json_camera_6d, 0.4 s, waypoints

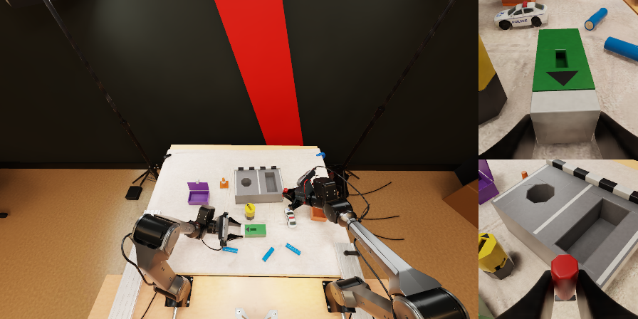R 202 144 803, -59 -3 81, 70 -52 49, 16. L 3 318 841, 92 25 29, -1 77 -63, 44. Camera 876, -3 -63 -77
{"right": {"position": [0.202, 0.144, 0.803], "rotation": [-0.403, -0.854, -0.328, 0.700, -0.519, 0.491], "gripper": 0.016}, "left": {"position": [0.003, 0.318, 0.841], "rotation": [0.381, -0.583, -0.717, -0.011, 0.773, -0.634], "gripper": 0.044}}

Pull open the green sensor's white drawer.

{"right": {"position": [0.240, 0.123, 0.829], "rotation": [-0.517, -0.750, -0.413, 0.496, -0.656, 0.569], "gripper": 0.000}, "left": {"position": [0.003, 0.318, 0.841], "rotation": [0.381, -0.584, -0.717, -0.011, 0.772, -0.635], "gripper": 0.000}}
